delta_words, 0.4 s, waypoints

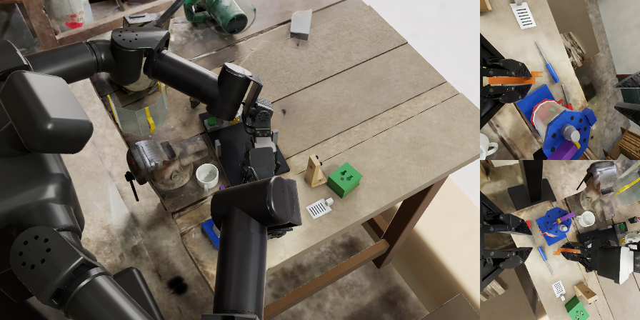R 42 1034 501, -8 95 31, 99 4 13, 25. L 55 1161 629, 0 84 -54, -100 -2 -4, 13. Camera 1211, 0 84 55, 100 0 0

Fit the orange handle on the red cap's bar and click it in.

R tipaway 0 open 1 L right 5 up 41 away 24 tipnear 13 ccw 20 tipleft 8 close 13
